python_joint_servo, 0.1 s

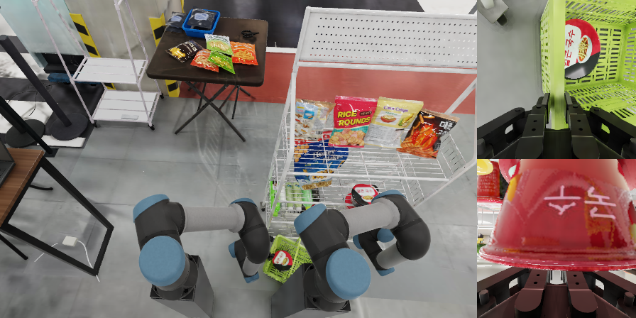R joints -246 22 60 -224 -25 144, 569 -642 523, 96 7 -26, -7 100 0, 9. L joints -244 40 53 -198 -106 -43, 256 -135 188, -15 -35 -93, -36 -85 38, 17. Camera -165 48 1849, 56 2 -83, 6 -100 2
right.servo_j([-4.291, 0.387, 1.049, -3.912, -0.437, 2.521])
right.gripper.move(0.009)
left.servo_j([-4.264, 0.706, 0.925, -3.462, -1.854, -0.759])
left.gripper.move(0.017)

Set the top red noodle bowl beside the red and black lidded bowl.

right.servo_j([-4.298, 0.385, 1.058, -3.909, -0.438, 2.515])
left.gripper.move(0.000)
